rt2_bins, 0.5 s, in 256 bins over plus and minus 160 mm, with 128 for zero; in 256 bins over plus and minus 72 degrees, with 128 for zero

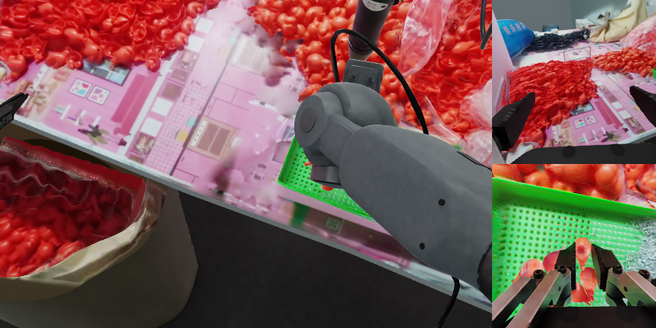R 566 -131 27, 33 -10 -94, 19 -97 17, 20. L 420 320 179, 93 -27 -26, -27 -96 3, 100. Camera 155 -135 959, 33 15 -93, 41 -91 0

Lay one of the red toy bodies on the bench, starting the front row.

0 119 131 154 128 128 128 228 128 128 128 128 128 128 0
